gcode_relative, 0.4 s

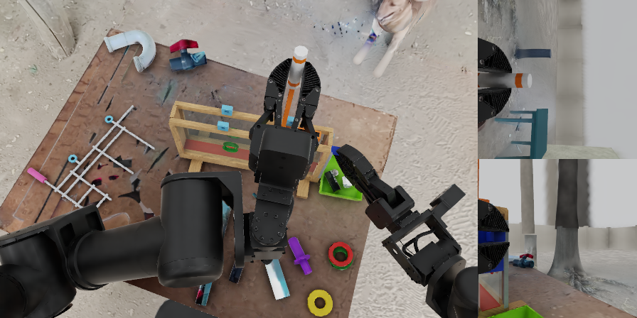R 522 -67 131, 57 82 0, 0 0 -100, 12. L 496 56 371, 99 17 -1, 17 -99 -1, 18. Camera 151 5 845, 37 15 -92, 37 -93 0

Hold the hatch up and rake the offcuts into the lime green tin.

T1 G91 G1 X0.0 Y0.0 Z-7.4 A0.0 B0.0 C0.0 S8.4
T2 G91 G1 X-0.1 Y0.6 Z2.8 A-0.2 B0.0 C0.0 S0.0
